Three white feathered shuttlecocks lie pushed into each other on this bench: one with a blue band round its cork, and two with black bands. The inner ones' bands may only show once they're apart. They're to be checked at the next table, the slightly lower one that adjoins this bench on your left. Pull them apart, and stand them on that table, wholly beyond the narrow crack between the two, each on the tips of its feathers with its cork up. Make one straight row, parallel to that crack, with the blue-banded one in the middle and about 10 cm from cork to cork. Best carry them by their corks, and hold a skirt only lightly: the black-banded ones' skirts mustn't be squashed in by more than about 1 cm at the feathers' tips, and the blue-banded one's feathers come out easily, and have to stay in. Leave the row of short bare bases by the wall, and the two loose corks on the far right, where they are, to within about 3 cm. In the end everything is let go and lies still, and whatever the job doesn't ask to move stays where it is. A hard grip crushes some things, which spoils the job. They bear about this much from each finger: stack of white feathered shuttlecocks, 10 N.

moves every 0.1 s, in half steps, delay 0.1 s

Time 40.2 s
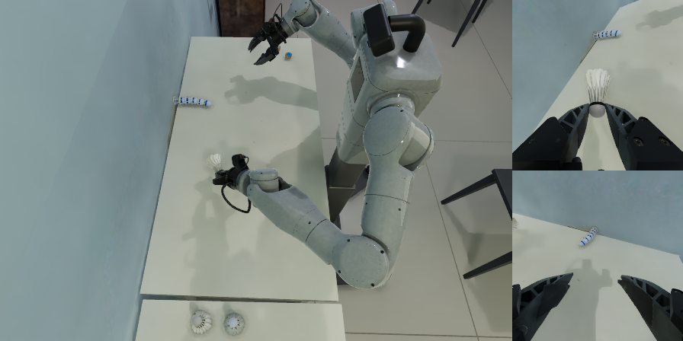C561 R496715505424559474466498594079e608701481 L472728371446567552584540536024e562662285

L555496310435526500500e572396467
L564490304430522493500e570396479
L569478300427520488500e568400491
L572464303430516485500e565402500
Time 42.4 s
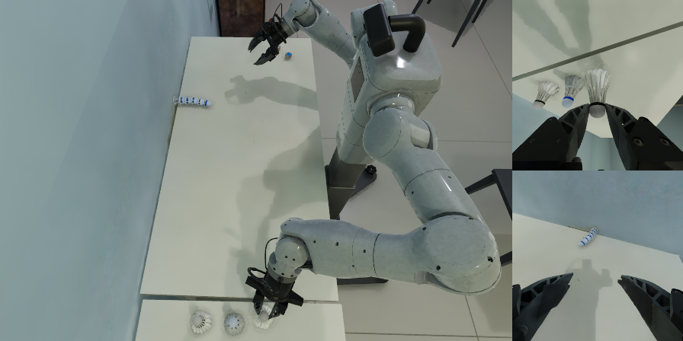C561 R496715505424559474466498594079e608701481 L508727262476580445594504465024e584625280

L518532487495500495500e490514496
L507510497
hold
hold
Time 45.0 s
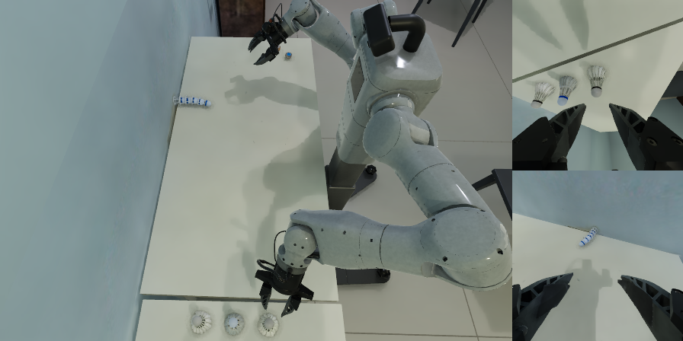C561 R496715505424559474466498594079e608701481 L514721265478579442593499464040e586619281

hold
hold
hold
hold
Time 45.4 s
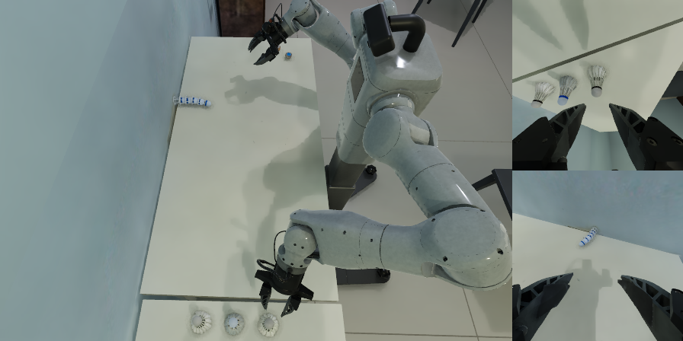C561 R496715505424559474466498594079e608701481 L514721265478579442593499464040e586619281

hold
hold
hold
hold
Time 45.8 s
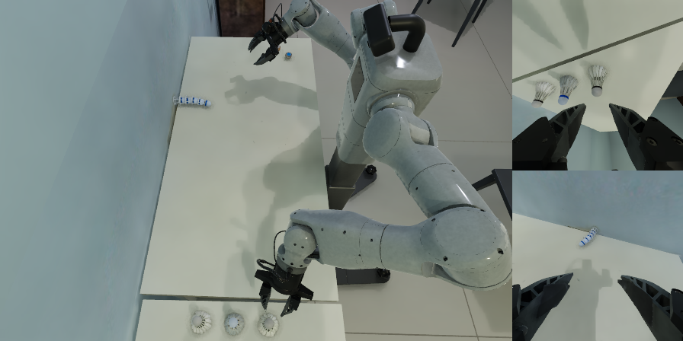C561 R496715505424559474466498594079e608701481 L514720265478579442593500464040e586619281

hold
hold
hold
hold
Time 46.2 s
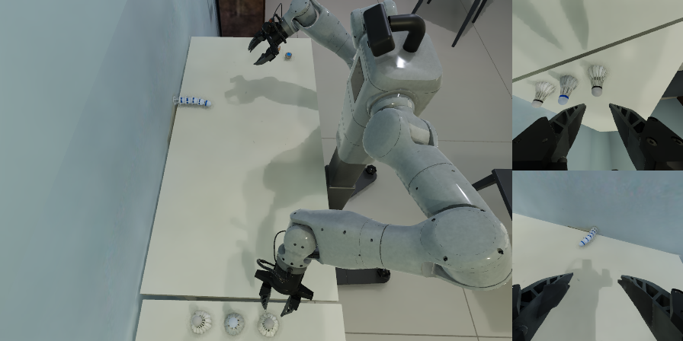C561 R496715505424559474466498594079e608701481 L514720265478579442593500464040e586619281

done
